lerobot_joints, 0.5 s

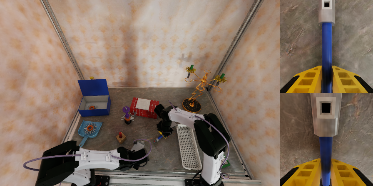R joints 32 112 75 -56 -4 84, 279 -112 33, -8 3 -100, -78 -63 4, 14. L joints -68 84 37 -28 -19 -43, 134 71 28, 40 -13 -91, -43 -90 -5, 14. Camera -86 24 823, 69 3 -72, 4 -100 -1
{"right_j1.pos": 32.3, "right_j2.pos": 111.9, "right_j3.pos": 75.2, "right_j4.pos": -55.9, "right_j5.pos": -4.3, "right_j6.pos": 83.5, "right_grip.pos": 15, "left_j1.pos": -68.2, "left_j2.pos": 83.9, "left_j3.pos": 37.0, "left_j4.pos": -27.7, "left_j5.pos": -19.5, "left_j6.pos": -43.1, "left_grip.pos": 15}

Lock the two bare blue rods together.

{"right_j1.pos": 33.3, "right_j2.pos": 113.0, "right_j3.pos": 75.3, "right_j4.pos": -55.9, "right_j5.pos": -4.7, "right_j6.pos": 83.5, "right_grip.pos": 0, "left_j1.pos": -59.4, "left_j2.pos": 80.0, "left_j3.pos": 34.0, "left_j4.pos": -19.5, "left_j5.pos": -5.0, "left_j6.pos": -11.3, "left_grip.pos": 0}
